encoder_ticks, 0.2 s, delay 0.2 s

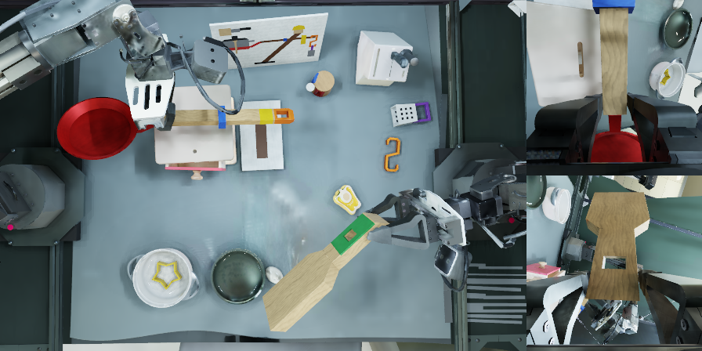R joints 2 -45 75 -22 -32 -88, -54 -165 255, -25 97 -2, -27 -5 96, 49. L joints 35 4 2 -23 94 29, 124 151 217, -43 -7 -90, -90 -8 43, 23. Camera 0 2 848, 5 -1 -100, -1 -100 1
2074,1537,2903,1797,1688,1048,49,2442,2096,2071,1784,3121,2374,23

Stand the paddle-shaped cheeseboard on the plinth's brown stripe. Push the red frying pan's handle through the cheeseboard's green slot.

1985,1480,2925,1657,1731,977,7,2443,2096,2068,1782,3123,2375,0
